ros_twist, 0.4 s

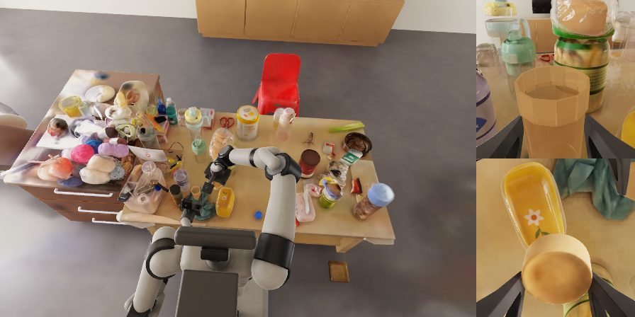R 387 51 238, -1 0 -100, 37 93 -1, 47. L 360 159 152, 98 -19 1, -19 -98 0, 45. Camera -165 -45 1263, 56 1 -83, 5 -100 2

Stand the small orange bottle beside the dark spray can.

right_twist: {linear: {x: 0.008, y: -0.061, z: -0.010}, angular: {x: -0.01, y: -0.01, z: -0.01}}
right_gripper: {position: 0.002}
left_twist: {linear: {x: -0.018, y: 0.018, z: -0.020}, angular: {x: -0.01, y: 0.00, z: 0.02}}
left_gripper: {position: 0.000}
